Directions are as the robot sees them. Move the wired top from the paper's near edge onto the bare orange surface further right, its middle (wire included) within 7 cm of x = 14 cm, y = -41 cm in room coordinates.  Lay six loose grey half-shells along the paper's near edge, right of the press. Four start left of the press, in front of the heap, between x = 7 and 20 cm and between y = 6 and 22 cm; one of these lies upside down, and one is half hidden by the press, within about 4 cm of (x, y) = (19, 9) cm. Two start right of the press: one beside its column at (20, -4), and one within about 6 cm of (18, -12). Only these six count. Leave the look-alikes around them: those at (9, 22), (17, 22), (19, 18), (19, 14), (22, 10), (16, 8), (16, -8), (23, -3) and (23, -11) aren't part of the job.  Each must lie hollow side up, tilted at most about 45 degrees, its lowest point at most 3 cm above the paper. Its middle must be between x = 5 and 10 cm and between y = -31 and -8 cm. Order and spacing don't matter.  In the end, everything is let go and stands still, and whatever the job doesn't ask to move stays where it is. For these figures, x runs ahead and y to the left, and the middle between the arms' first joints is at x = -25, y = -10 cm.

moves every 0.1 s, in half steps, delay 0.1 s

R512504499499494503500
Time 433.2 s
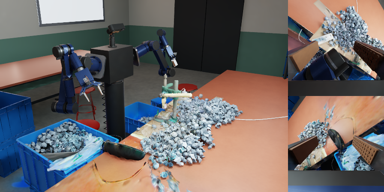C520 R430627590548581466414535463075 L574629804543586471500468405076

R527506496501488502500
R522518500503486508500
R527516496501484509500
R534518493501482509500
R537524494502478511500
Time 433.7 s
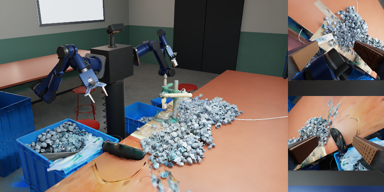C520 R439628589550582472419532452075 L574629804543586471500468405076

R554530494503468515500
R573534493503462518500
R582550509505464521500
R591556527506466523500
R584560559507482524500
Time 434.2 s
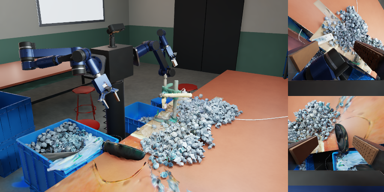C520 R458637588544589488433523429075 L574629804543586471500468405076

R576562581509496523500
R560560597508506522500
R547556606509518520500
R542554610509522520500
R537556610509524520500
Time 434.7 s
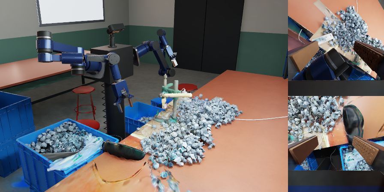C520 R473654611523597494424515437075 L574629804543586471500468405076

R537554613508522519495
R535554610508524519495
R531548598507522517494
R527542586506518515500
R521532566505516511500
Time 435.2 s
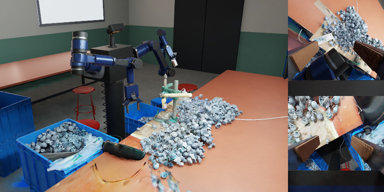C520 R482668637505600498409503458070 L574629804543586471500468405076

R519524552505512507500
R512512528502506503500
R506502508
R504498502
R506496501
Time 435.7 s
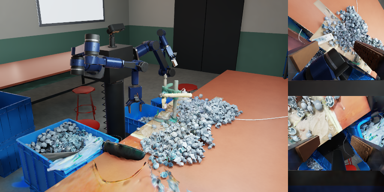C520 R484672646499600499407499464070 L574629804543586471500468405076

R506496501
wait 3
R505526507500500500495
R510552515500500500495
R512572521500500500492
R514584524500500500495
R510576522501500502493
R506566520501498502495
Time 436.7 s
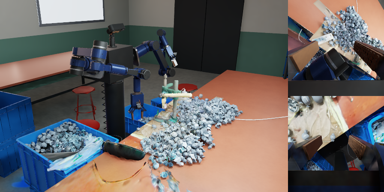C520 R488688650500600499406500465060 L574629804543586471500468405076

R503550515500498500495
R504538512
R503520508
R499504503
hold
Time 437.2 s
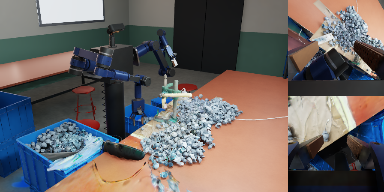C520 R489698653500600500407500464056 L574629804543586471500468405076

hold
R522504507500504500493
R541508513500506500493
R535520515500504500490
R526532513500502500494
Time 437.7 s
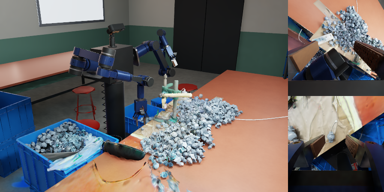C520 R494700655500600500406500467048 L574629804543586471500468405076

R512532506
R501528502
R498524501
R498522501
R498514501501500502460
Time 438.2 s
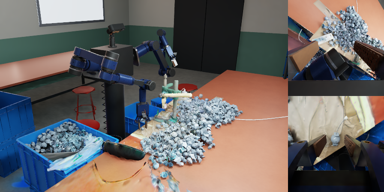C520 R497707656500600500405500468043 L574629804543586471500468405076

R498504501501500502460
R500500500500500500470
R500500500500500500480
R500500500500500500480
R500500500500500500480
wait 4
R493474505
R487446509
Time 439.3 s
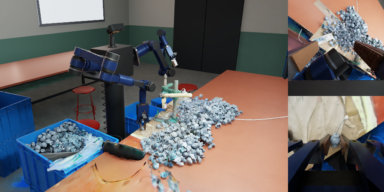C520 R496707657499600500405499468022 L574629804543586471500468405076

R483438485500484500490
R480438460499466498490
R479464432499452498490
R482490408500442500490
R481500406500442500490
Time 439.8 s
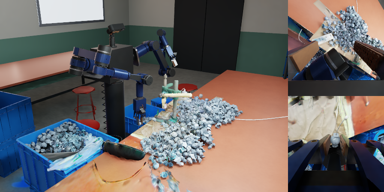C520 R491695647499600500420499440022 L574629804543586471500468405076

R482500403500444500490
R481500406500444500490
R481500406500444500490
R481502409500446500490
R481502409500446500490
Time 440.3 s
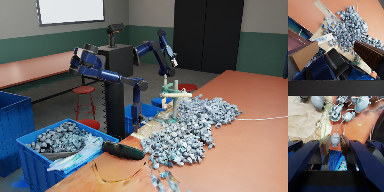C520 R486695622499600500466500406022 L574629804543586471500468405076

R481500409500446500490
R483502412500446500490
R484524428497460499490
R485548447500474500490
R491550472501486502490
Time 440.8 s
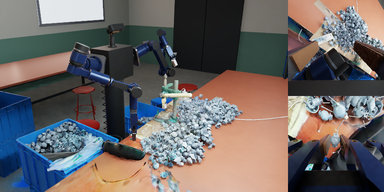C520 R482699601500600500513500401022 L574629804543586471500468405076

R494544492
R497534499
R498524501
R498512501500500500514
R497504499500500500513
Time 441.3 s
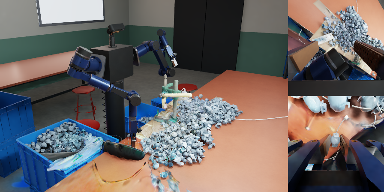C520 R481708599499600500517500401022 L574629804543586471500468405076

R499500498500500500511
hold
hold
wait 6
R501470502 L505502494498496501500
R501436502 L510504490497494502500
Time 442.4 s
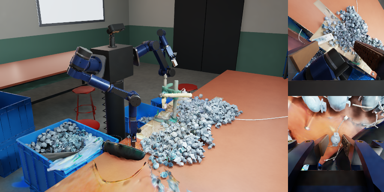C520 R481707599499600500517500401032 L574629803543585471501467405076

R496418512505470489500 L513510486495492503500
R495448511505472489500 L509506489502494506500
R490446510505468489500 L511508488504492509500
R487436526510442483500 L507522478500488514500
R483442524512438482500 L519528482497482514500
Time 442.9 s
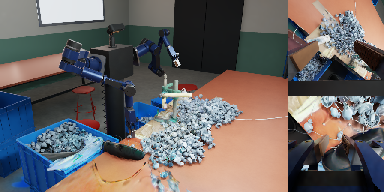C520 R479690603506600506545503411032 L579629798544584470509462408076

R483454521510444483505 L535526463493476515500
R486460519509454484505 L544532458493468517500
R490470514506466491505 L534540455491464518500
R494478509505476494500 L525540449489460520500
R496490505502486496500 L510540452489458520500
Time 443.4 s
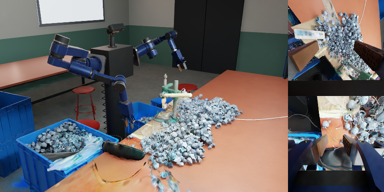C520 R476679609514597520581501441036 L589636785540587473542456421076

L501540453491456518500
L495538455488454518500
L489538452488456518500
L481540455489454520495
L478540454489450520495
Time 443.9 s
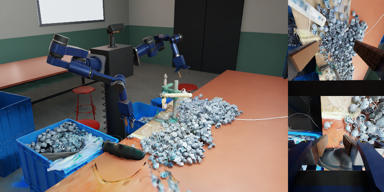C520 R475678609514597521583501444037 L589647773535591479580459456075

L474540455486448519493
L471542454486448519500
L465544453488446521500
L463546453487444524500
L463546453485442525495
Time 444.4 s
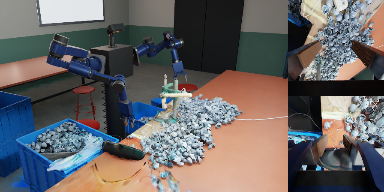C520 R475678609514597521583501444037 L581658760526595483596475511069

L463546453486442522495
L469542458488450518494
L471534464490460517500
L477526474492468513500
L484522480494474509500
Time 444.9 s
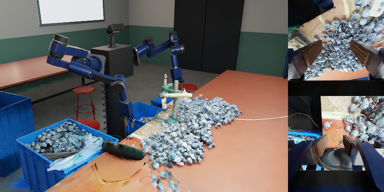C520 R475678609514597521583501444037 L573668749517597482582496558062

L492510491496486505500
L497502499
hold
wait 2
L500526493501502502493
L500554486500502500493
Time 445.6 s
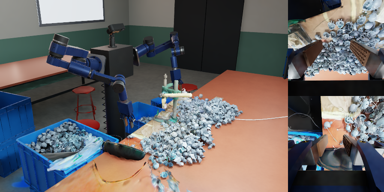C520 R475678609514597521583501444037 L572671747515597481576500565061

L496574481500500500487
L494584480501500502492
L493578483503500501489
L494568485503500501494
L495550486501502502493
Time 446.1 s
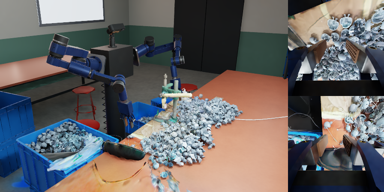C520 R475678609514597521583501444037 L572690742516597482576500565044

L496540491
L497520495
L497504499
hold
hold
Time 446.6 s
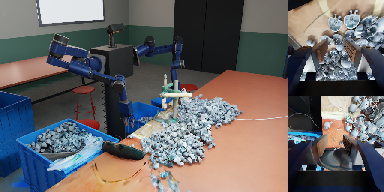C520 R475678609514597521583501444037 L571697740515597482576500564039

L502516499500500500487
L503532501500500500487
L501534502500500500488
L502528499
L502520496
L501516497
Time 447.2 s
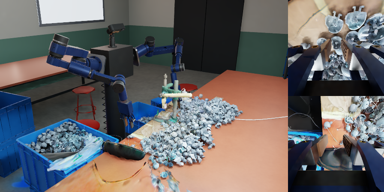C520 R475678609514597521583501444037 L572703740515597482576500564023

L500510500500500500478
L500502500500500500478
L500500500500498500489
hold
hold
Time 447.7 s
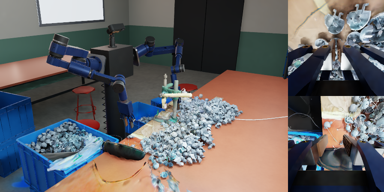C520 R475678609514597521583501444037 L572705740515597482576500565003

hold
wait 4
L498470501
L495442503
L461440486
L424450467
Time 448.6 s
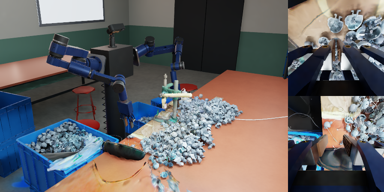C520 R475678609514597521583501444037 L570698740515597482576500566003

L401462454
L390472447
L385478443
L387480439
L396484426
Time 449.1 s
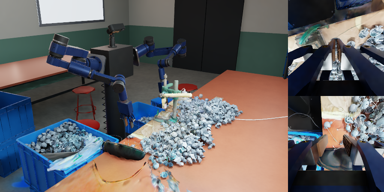C520 R475678609514597521583501444037 L543689728515597483575500566003

L403488416
L415494408
L422500401
L427506395
L433512393
